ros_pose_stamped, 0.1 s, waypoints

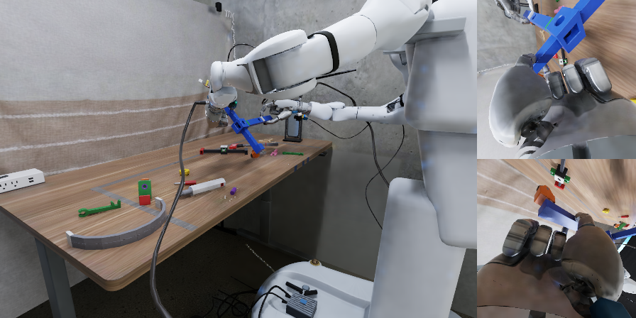R 514 -182 182, 63 38 -68, -70 -11 -71, 25, tips -48 -145 233, -46 -178 233, -20 -142 134, 1 -143 131, 21 -149 123. L 565 33 236, -19 -96 -21, 69 2 -72, 17, tips -62 152 217, -63 179 218, -32 149 122, -11 151 120, 9 157 112. Camera -16 916 329, 50 -82 -27, -85 -52 0
right_pose: {position: {x: 0.5136, y: -0.1820, z: 0.1824}, orientation: {x: -0.731, y: 0.553, z: -0.150, w: 0.371}}
right_gripper: {position: 0.0249}
right_thumb: {thumb_x: -0.0478, thumb_y: -0.1453, thumb_z: 0.2327}
right_index: {index_x: -0.0462, index_y: -0.1779, index_z: 0.2331}
right_middle: {middle_x: -0.0199, middle_y: -0.1423, middle_z: 0.1342}
right_ring: {ring_x: 0.0011, ring_y: -0.1429, ring_z: 0.1308}
right_little: {little_x: 0.0209, little_y: -0.1487, little_z: 0.1235}
left_pose: {position: {x: 0.5647, y: 0.0331, z: 0.2359}, orientation: {x: 0.352, y: 0.694, z: -0.605, w: 0.168}}
left_gripper: {position: 0.0165}
left_thumb: {thumb_x: -0.0620, thumb_y: 0.1524, thumb_z: 0.2170}
left_index: {index_x: -0.0630, index_y: 0.1794, index_z: 0.2183}
left_middle: {middle_x: -0.0316, middle_y: 0.1488, middle_z: 0.1222}
left_ring: {ring_x: -0.0107, ring_y: 0.1506, ring_z: 0.1197}
left_little: {little_x: 0.0090, little_y: 0.1565, little_z: 0.1124}

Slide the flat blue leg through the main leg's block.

right_pose: {position: {x: 0.5104, y: -0.1825, z: 0.1811}, orientation: {x: -0.733, y: 0.551, z: -0.147, w: 0.372}}
right_gripper: {position: 0.0000}
right_index: {index_x: -0.0461, index_y: -0.1775, index_z: 0.2330}
left_pose: {position: {x: 0.5636, y: 0.0313, z: 0.2367}, orientation: {x: 0.351, y: 0.693, z: -0.607, w: 0.166}}
left_gripper: {position: 0.0000}
left_thumb: {thumb_x: -0.0619, thumb_y: 0.1523, thumb_z: 0.2170}
left_index: {index_x: -0.0629, index_y: 0.1792, index_z: 0.2182}
